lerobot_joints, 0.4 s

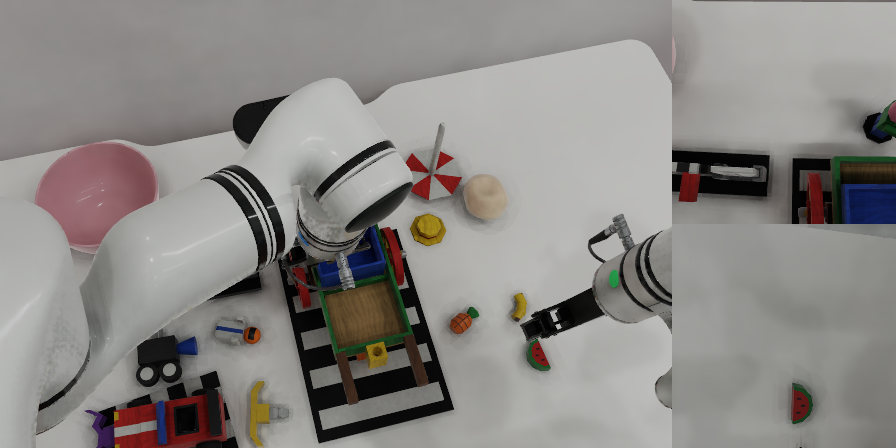R joints 31 75 -132 -109 57 71 -127, 290 -209 117, 17 13 -98, -13 99 11, 36. L joints -86 -108 145 52 -67 -69 -70, 417 6 134, 26 1 -96, 1 -100 0, 11. Camera 111 68 804, 45 -11 -89, -25 -97 0
{"right_j1.pos": 30.6, "right_j2.pos": 75.4, "right_j3.pos": -131.6, "right_j4.pos": -109.2, "right_j5.pos": 56.6, "right_j6.pos": 71.2, "right_j7.pos": -126.9, "right_grip.pos": 59, "left_j1.pos": -85.6, "left_j2.pos": -108.3, "left_j3.pos": 144.9, "left_j4.pos": 51.6, "left_j5.pos": -66.8, "left_j6.pos": -68.7, "left_j7.pos": -70.4, "left_grip.pos": 19}

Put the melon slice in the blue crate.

{"right_j1.pos": 38.2, "right_j2.pos": 80.4, "right_j3.pos": -133.4, "right_j4.pos": -97.6, "right_j5.pos": 60.7, "right_j6.pos": 76.5, "right_j7.pos": -127.1, "right_grip.pos": 59, "left_j1.pos": -85.7, "left_j2.pos": -108.1, "left_j3.pos": 145.4, "left_j4.pos": 51.7, "left_j5.pos": -67.3, "left_j6.pos": -68.5, "left_j7.pos": -70.5, "left_grip.pos": 19}
